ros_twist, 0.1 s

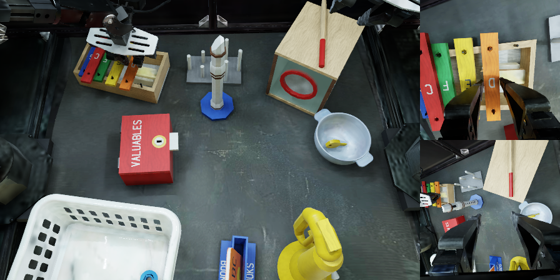R 148 -211 332, 43 24 -87, -19 -92 -35, 45. L 271 197 66, 25 -6 -97, -24 -97 -1, 24. Camera -296 21 770, 45 -1 -89, -2 -100 -1

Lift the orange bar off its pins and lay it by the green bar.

right_twist: {linear: {x: 0.000, y: 0.000, z: 0.000}, angular: {x: 0.00, y: 0.00, z: 0.00}}
right_gripper: {position: 0.045}
left_twist: {linear: {x: 0.019, y: -0.026, z: 0.077}, angular: {x: -0.11, y: -0.05, z: 0.01}}
left_gripper: {position: 0.000}
